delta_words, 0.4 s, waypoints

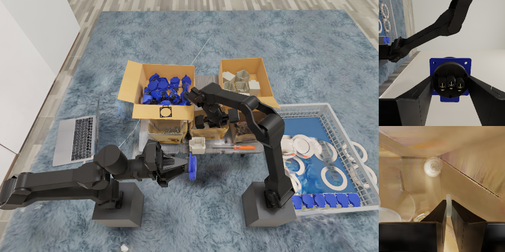R 139 781 512, 36 93 9, 93 -36 -2, 3. L -16 537 220, 100 -8 4, -8 -100 0, 38. Camera 822, 0 84 55, 100 0 0

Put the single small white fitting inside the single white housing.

R right 2 up 6 near 2 tipleft 4 close 3 L tipaway 0 close 8
